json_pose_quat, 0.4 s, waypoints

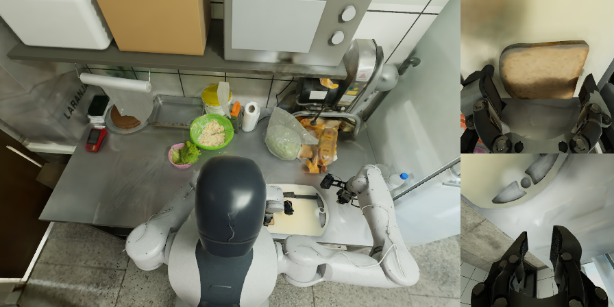R 309 -540 151, -1 0 -100, 82 -57 -1, 30. L 241 -195 27, 0 0 -100, -100 -3 0, 99. Camera -81 -15 1167, 51 3 -86, 7 -100 1
{"right": {"position": [0.309, -0.540, 0.151], "rotation": [0.001, -0.886, -0.463, 0.004], "gripper": 0.030}, "left": {"position": [0.241, -0.195, 0.027], "rotation": [0.001, 0.719, -0.695, 0.002], "gripper": 0.099}}

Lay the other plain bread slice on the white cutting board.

{"right": {"rotation": [0.001, -0.886, -0.463, 0.005]}, "left": {"position": [0.242, -0.192, 0.039], "rotation": [0.001, 0.720, -0.694, 0.002], "gripper": 0.100}}
